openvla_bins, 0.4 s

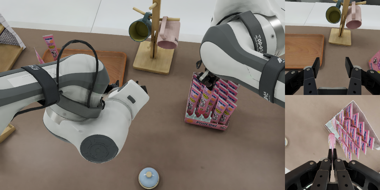R 203 -29 766, 1 56 83, 79 -51 34, 5. L -47 -33 797, 10 -39 91, 99 6 -9, 58. Camera 851, -1 -57 -82

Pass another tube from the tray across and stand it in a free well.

134 133 141 128 126 127 1 97 121 146 127 120 116 170
